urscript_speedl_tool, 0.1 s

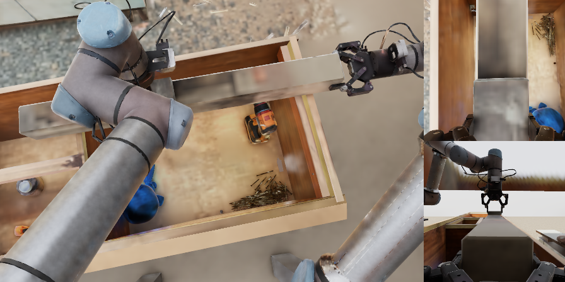R 308 789 361, -99 4 -16, -16 0 99, 78. L -154 755 289, 6 100 0, 16 0 -99, 68. Camera 1229, 0 98 22, 100 0 0

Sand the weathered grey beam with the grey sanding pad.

speedl(in_tool([0.000, 0.000, 0.000, 0.00, 0.00, 0.00]), a=5) # right
rq_move(114) # right
speedl(in_tool([0.159, 0.002, 0.007, 0.00, 0.12, 0.00]), a=5) # left
rq_move(116) # left
